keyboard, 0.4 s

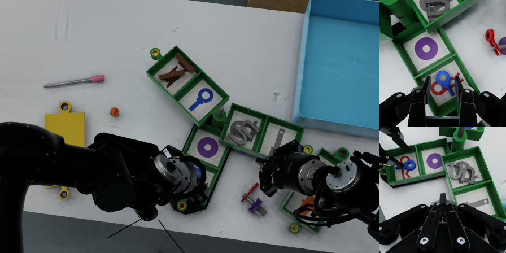R 156 909 158, -41 86 30, 59 0 81, 0. L 11 948 144, 28 94 20, 59 0 -81, 41. Camera 1019, 0 97 25, 100 0 0

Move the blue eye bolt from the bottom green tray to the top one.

L> d2 f21 w1
